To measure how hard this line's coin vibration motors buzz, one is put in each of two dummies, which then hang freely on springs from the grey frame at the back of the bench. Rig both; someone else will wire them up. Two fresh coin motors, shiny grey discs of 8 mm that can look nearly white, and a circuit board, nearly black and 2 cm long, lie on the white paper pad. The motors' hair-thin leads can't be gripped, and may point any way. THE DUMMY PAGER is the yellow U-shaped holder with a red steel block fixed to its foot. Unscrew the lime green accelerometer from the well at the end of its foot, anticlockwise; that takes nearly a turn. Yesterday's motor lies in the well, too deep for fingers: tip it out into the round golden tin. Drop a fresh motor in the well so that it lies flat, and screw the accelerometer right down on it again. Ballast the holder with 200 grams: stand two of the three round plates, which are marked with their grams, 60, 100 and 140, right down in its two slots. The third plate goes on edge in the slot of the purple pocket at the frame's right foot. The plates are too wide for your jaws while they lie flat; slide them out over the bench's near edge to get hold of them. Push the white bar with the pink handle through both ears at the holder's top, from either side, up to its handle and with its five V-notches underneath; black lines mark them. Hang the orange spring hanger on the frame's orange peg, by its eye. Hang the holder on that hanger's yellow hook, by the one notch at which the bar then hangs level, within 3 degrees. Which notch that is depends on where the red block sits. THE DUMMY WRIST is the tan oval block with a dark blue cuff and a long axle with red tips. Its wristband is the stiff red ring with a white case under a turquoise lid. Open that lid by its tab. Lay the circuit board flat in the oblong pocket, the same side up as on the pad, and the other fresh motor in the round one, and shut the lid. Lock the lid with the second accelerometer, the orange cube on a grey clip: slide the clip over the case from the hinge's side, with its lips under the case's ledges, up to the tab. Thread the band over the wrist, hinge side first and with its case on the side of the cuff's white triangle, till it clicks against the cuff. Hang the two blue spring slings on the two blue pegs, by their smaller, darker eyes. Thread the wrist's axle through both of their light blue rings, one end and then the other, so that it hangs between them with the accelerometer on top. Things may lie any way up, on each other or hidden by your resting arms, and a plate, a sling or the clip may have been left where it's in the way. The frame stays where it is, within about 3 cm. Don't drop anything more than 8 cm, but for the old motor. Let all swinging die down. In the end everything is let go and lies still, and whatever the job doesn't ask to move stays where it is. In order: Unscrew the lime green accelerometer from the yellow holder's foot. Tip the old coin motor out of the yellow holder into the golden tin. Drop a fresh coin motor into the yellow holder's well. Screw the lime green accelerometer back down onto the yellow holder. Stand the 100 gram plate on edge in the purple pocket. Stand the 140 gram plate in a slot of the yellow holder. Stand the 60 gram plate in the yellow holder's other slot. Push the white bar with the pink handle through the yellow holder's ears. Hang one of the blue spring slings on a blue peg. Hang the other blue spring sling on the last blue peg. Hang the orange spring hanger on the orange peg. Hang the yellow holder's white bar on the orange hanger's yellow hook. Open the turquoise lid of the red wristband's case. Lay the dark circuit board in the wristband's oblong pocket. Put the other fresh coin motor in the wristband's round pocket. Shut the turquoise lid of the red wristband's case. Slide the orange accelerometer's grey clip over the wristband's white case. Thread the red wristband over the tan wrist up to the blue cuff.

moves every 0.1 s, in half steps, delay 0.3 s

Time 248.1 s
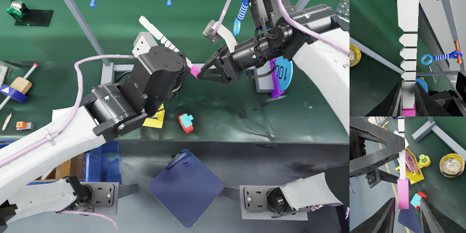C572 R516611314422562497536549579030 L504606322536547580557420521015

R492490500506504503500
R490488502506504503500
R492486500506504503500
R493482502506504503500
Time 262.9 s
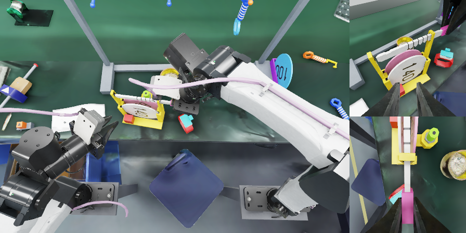C572 R500637303465594505512500599012 L458631288556544570578501437020

R500498506
R500498506
R502498507
R500498506
R500498506
R502498504
hold
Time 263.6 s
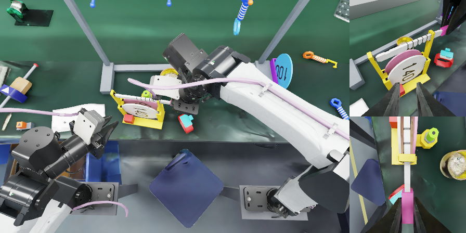C572 R500637303466594505513499599012 L458631288556544570578501437020

hold
R499498501501502501490
R497498500
hold
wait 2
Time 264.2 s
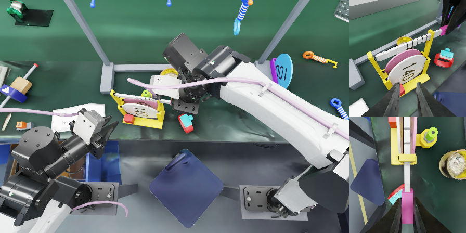C572 R500637303466594506513499599012 L458631288556544570578501437020

hold
hold
hold
hold
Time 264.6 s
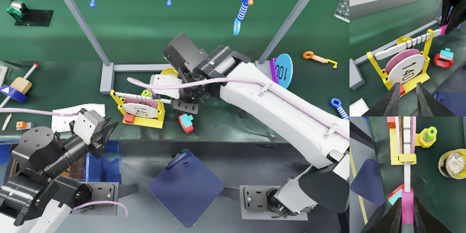C572 R500637303466594506514498599012 L458631288556544570578501437020

hold
R500498497
R500498497
R501498496
R501498496
R501498496
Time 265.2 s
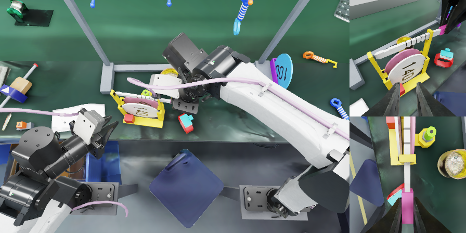C572 R500637304466594507515498599012 L458631288556544570578501437020

R503498494
R503498494
R504498496
R504496496
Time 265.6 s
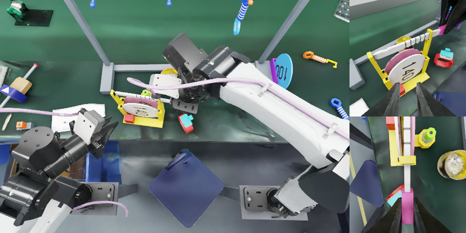C572 R500637304466594507514498599012 L458631288556544570578501437020

R505496494499498499490
R507496495
R507496495
R507496495
R507496495
R507496495
R504496496
R503496497
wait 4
